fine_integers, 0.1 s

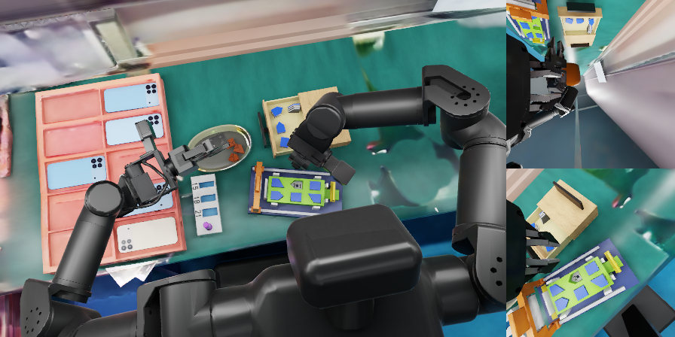R 360 -60 102, 15 -4 -99, -71 69 -14, 26. L 366 151 305, 32 -95 7, -16 2 99, 37. Camera 65 122 1175, 25 -4 -97, -14 -99 0
35999,-5968,10234,-11736,27739,-1435,2585,36611,15088,30509,15039,1326,3798,3651

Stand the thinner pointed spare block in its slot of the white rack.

41124,-4815,8915,-7715,28057,-724,3374,36604,15077,30504,15021,1339,3792,3713
